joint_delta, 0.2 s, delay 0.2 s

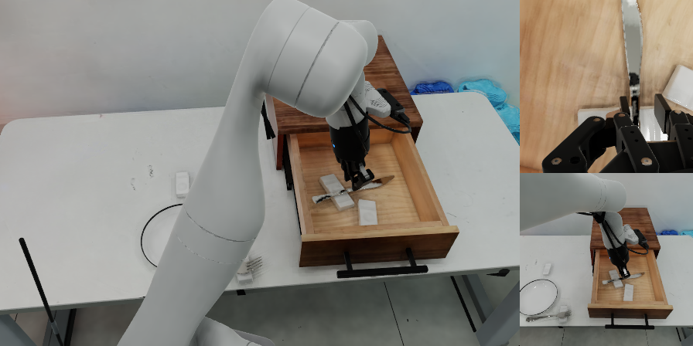R joints 66 106 266 88 205 -54 -54, 532 -30 86, 13 -15 -98, -72 -69 1, 30. Camera -179 -82 863, 63 24 -74, 36 -93 0

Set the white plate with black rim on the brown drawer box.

R598471492504448420443501
